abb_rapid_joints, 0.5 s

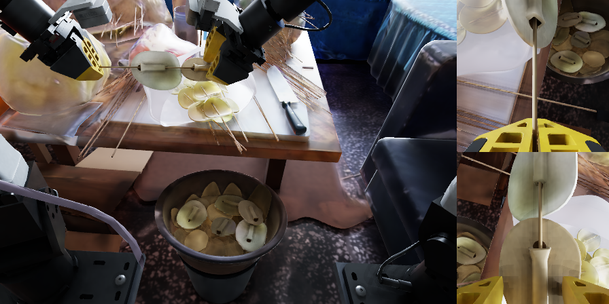R joints 30 100 72 -32 -33 -69, 318 57 570, 9 69 -72, 94 19 30, 37. L joints 22 97 74 -75 35 103, 288 246 566, 12 -57 -81, -98 -20 0, 1. Camera -138 19 798, 73 1 -69, 3 -100 3
T_ROB_R: MoveAbsJ [29.9,99.7,72.4,-32.3,-33.1,-69.0], vmax, fine, tool0;
T_ROB_R: g_MoveTo 37.1;
T_ROB_L: MoveAbsJ [22.1,96.7,73.8,-75.1,35.3,103.5], vmax, fine, tool0;
T_ROB_L: g_MoveTo 0.6;

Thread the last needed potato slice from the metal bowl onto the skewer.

T_ROB_R: MoveAbsJ [31.5,88.0,73.6,-40.2,-30.3,-61.5], vmax, fine, tool0;
T_ROB_R: g_MoveTo 37.6;
T_ROB_L: MoveAbsJ [22.0,96.8,73.9,-75.2,34.0,103.7], vmax, fine, tool0;
T_ROB_L: g_MoveTo 0.0;
